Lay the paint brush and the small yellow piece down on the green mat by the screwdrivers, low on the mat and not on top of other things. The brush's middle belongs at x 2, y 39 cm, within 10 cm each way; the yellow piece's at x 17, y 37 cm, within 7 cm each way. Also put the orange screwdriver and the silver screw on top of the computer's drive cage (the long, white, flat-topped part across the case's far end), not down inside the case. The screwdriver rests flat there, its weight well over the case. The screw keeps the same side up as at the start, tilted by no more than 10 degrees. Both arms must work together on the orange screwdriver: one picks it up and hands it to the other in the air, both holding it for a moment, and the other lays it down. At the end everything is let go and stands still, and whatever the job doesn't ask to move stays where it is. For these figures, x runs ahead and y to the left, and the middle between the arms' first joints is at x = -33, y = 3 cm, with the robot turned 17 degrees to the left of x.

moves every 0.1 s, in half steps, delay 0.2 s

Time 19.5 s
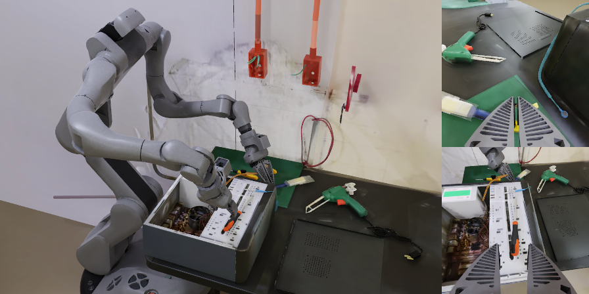C534 R509769550523588543588500453058e410697542 L557818642541575448422500438006e453760723

L518392479493496492500
L517388477491496493500
L517388477491496493500
L501392463493498492500e535488474
L485400452493500494500e529488462
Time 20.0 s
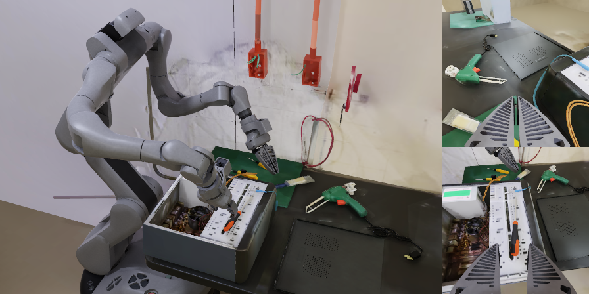C534 R509769550523588543588500453058e410697542 L560794636546570445423500436006e458759720

L457428435495504498500
L438454425497508499500
L420484416499512503500
L414504423501512504500
L411516426504512505500
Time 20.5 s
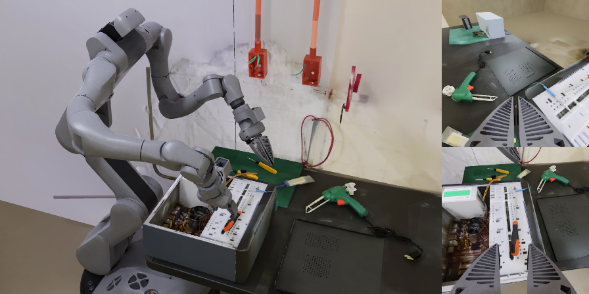C534 R509769550523588543588500453058e410697542 L551776622547567442421502439006e461757709

L411518426505512507500
L411518426503512508500
L410518424502512506500
L427524440503510503500
L437530451503508503500
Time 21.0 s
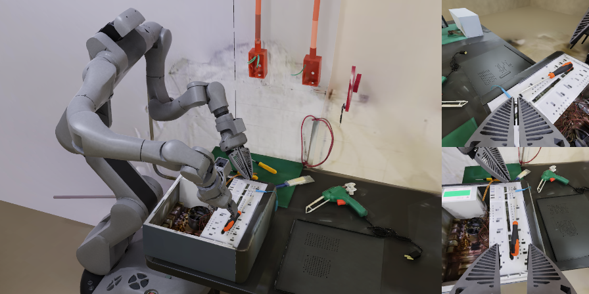C534 R509769550523588543588500453058e410697542 L529778602538570439415501448006e452756698

L459540468503506503500e451498484
L479548482e454502496
L489536493
L493520498
L497510499
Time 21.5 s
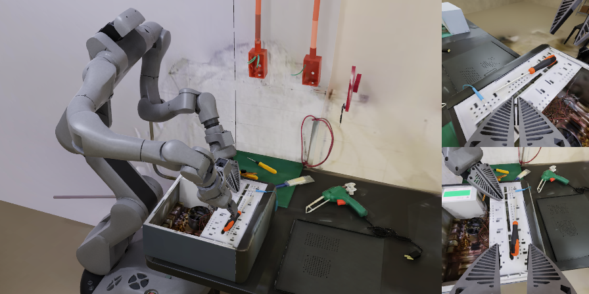C534 R509769550523588543588500453058e410697542 L519786594534571439412501452006e443755694

L497508499
L497506499
L499504498
L499502498
L499502496
